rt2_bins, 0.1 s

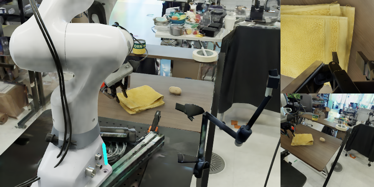R 523 90 47, 26 -21 -94, -73 59 -34, 36. Camera -619 -371 732, 83 28 -48, 31 -95 0

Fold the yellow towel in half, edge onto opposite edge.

0 128 128 126 128 128 128 153
